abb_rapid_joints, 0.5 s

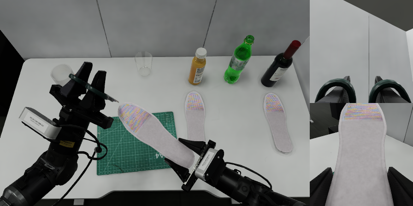R joints 53 69 -17 -9 -34 5, 197 -34 236, 54 82 -19, 83 -55 -1, 60. L joints -33 62 -33 0 -65 0, 271 138 492, 66 -41 63, -54 -84 2, 27. Camera 21 17 855, 46 1 -89, 1 -100 -1
T_ROB_R: MoveAbsJ [52.6,69.2,-17.3,-8.9,-34.2,5.4], vmax, fine, tool0;
T_ROB_R: g_MoveTo 59.8;
T_ROB_L: MoveAbsJ [-32.9,62.4,-33.2,-0.2,-65.1,0.1], vmax, fine, tool0;
T_ROB_L: g_MoveTo 26.8;

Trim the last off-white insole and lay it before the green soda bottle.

T_ROB_R: MoveAbsJ [57.5,72.1,-19.4,-0.4,-34.8,-0.5], vmax, fine, tool0;
T_ROB_R: g_MoveTo 19.5;
T_ROB_L: g_MoveTo 49.6;
